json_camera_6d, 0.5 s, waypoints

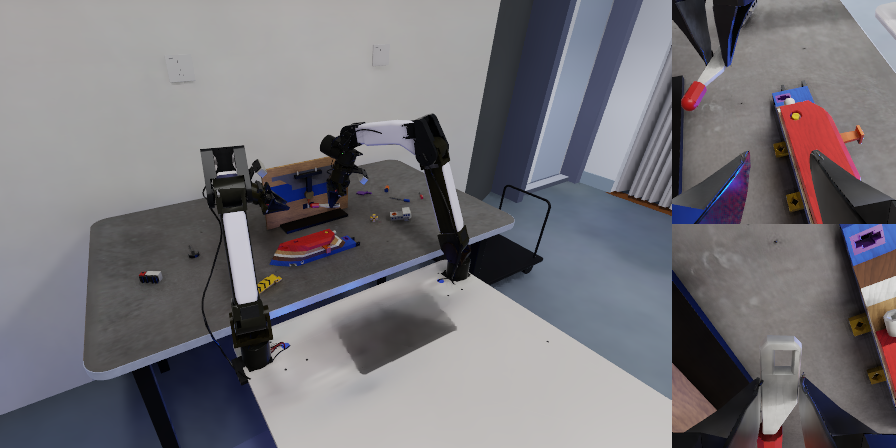R -17 -69 1226, -28 83 48, 8 52 -85, 18. L -152 -56 1097, 81 29 51, 32 51 -80, 32. Camera 666, 0 -87 -49
{"right": {"position": [-0.017, -0.069, 1.226], "rotation": [0.956, 0.197, 0.216, 0.085, 0.520, -0.850], "gripper": 0.018}, "left": {"position": [-0.152, -0.056, 1.097], "rotation": [0.491, -0.809, -0.323, 0.316, 0.511, -0.800], "gripper": 0.032}}

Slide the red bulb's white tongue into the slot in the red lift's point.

{"right": {"position": [-0.048, -0.062, 1.163], "rotation": [0.934, 0.134, 0.332, 0.225, 0.502, -0.835], "gripper": 0.000}, "left": {"position": [-0.151, -0.055, 1.097], "rotation": [0.479, -0.818, -0.319, 0.314, 0.499, -0.808], "gripper": 0.031}}
